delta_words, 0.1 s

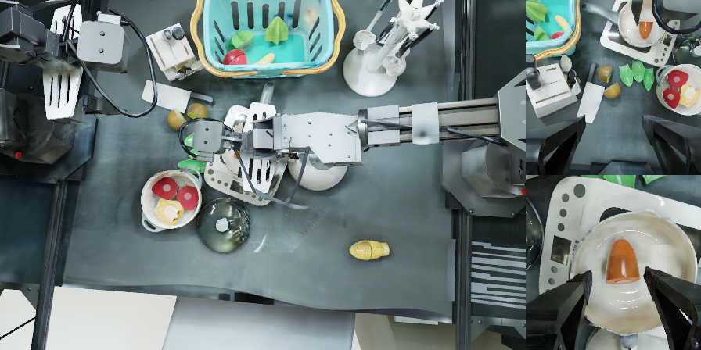R -20 655 111, -28 96 3, 10 -1 100, 45. L -219 516 195, 38 92 0, -1 0 -100, 60. Camera 724, 1 99 11, 100 -1 0

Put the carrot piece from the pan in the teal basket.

R left 2 down 13 away 5 tipaway 0 close 1 L close 1
